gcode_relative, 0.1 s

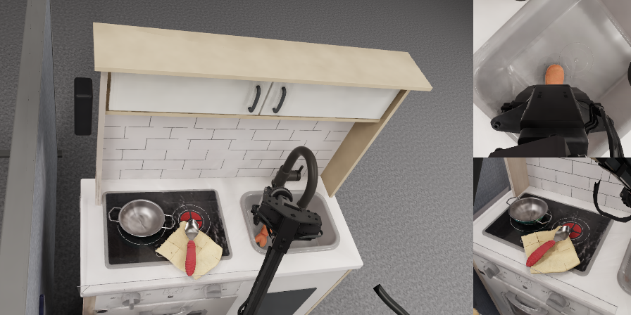R 331 -193 -14, 12 -18 -98, -65 -76 6, 45. Camera -203 242 891, 61 -32 -73, -19 -95 26

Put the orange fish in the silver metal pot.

G91 G1 X2.2 Y-2.1 Z-7.5 A-0.1 B-0.3 C0.0 S45.5
